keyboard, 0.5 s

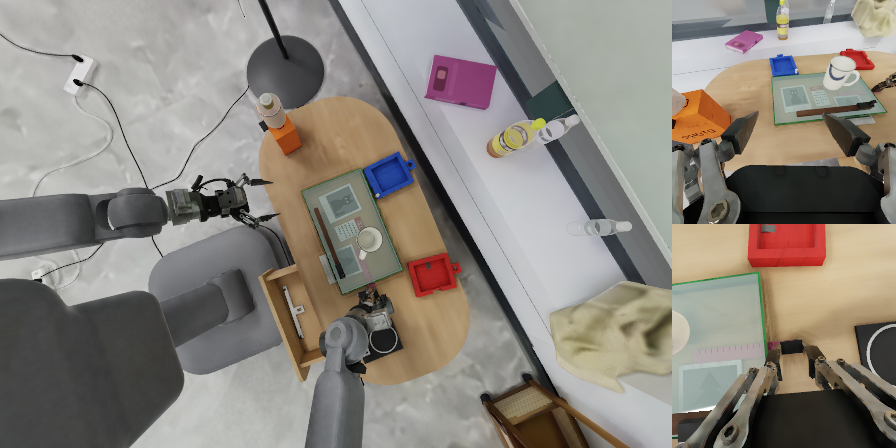R 134 820 -186, 37 92 15, 37 0 -93, 30. L -169 648 113, 78 58 21, 25 2 -97, 88. Camera 841, 0 100 6, 100 0 0

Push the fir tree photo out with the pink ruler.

R> a58 f1 s23 x30
